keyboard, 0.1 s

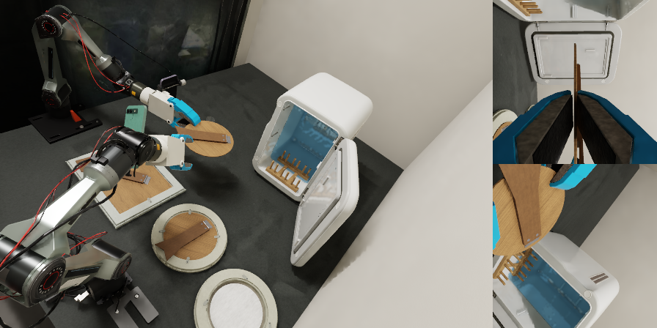R -10 623 625, 38 62 69, -15 -69 71, 58. L 2 645 792, 90 1 -44, 0 -100 -1, 3. Camera 863, 19 69 70, 96 -27 0

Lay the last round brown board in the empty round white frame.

R> f2 k1 q1 l1 L> i2 l1 x3
